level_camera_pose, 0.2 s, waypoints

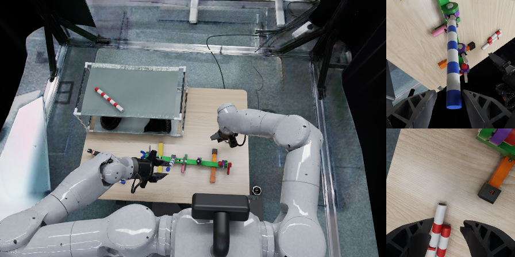R 148 1231 466, 4 100 4, -94 5 -33, 37. L -103 1098 279, 69 70 15, 33 -50 80, 30. Camera 1304, 0 92 38, 100 0 0
R537808366504600504406505467037 L474774320569570515533450580030

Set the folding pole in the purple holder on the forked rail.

R539809369504600504403505477038 L474774320569571514534451580031
